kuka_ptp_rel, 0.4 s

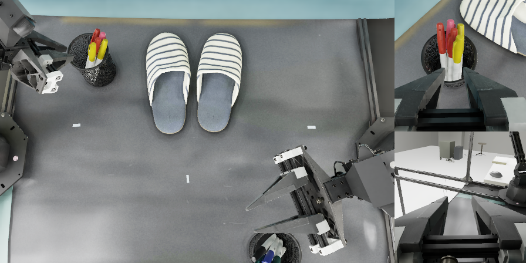R joints 20 -22 61 -3 -44 -3, -135 -105 272, -36 93 8, 93 36 8, 27. L joints 42 -39 64 0 18 0, 186 256 153, 48 -54 -69, -75 -67 0, 20. Camera -159 -21 784, 28 1 -96, 2 -100 -1

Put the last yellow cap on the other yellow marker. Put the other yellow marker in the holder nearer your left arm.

R: GRIP(26.8)
L: PTP_REL {A1 0.39, A2 -0.11, A3 -7.24, A4 -0.83, A5 7.26, A6 1.03}
L: GRIP(21.0)
